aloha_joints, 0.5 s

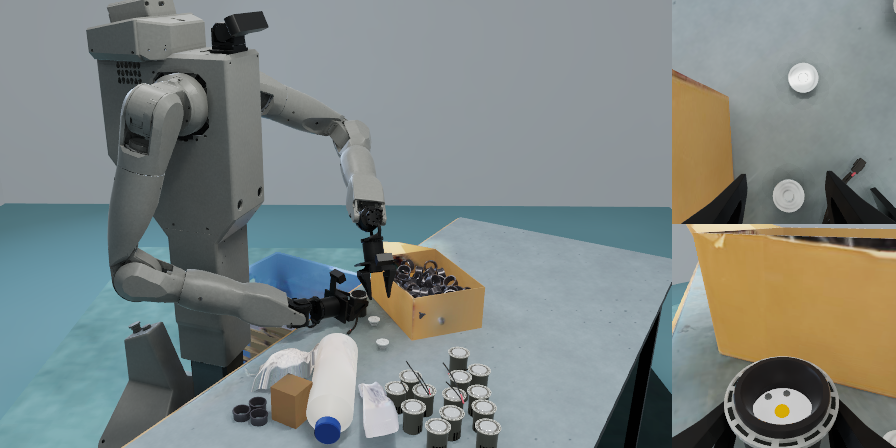R joints 14 -9 27 89 2 12 28, 419 101 44, 55 83 -11, 83 -56 0, 52. L joints 54 45 -90 -105 68 44 -12, 499 27 111, 27 -40 -88, -83 -56 0, 50. Camera 952 -1598 929, -31 89 -34, 94 33 0
[0.942, 0.789, -1.566, -1.832, 1.184, 0.762, -0.201, 0.55, 0.239, -0.151, 0.464, 1.546, 0.037, 0.207, 0.492, 0.58]

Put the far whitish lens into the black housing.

[0.966, 0.631, -1.591, -1.697, 1.221, 0.728, -0.216, 0.56, 0.239, -0.151, 0.464, 1.546, 0.037, 0.207, 0.493, 0.49]
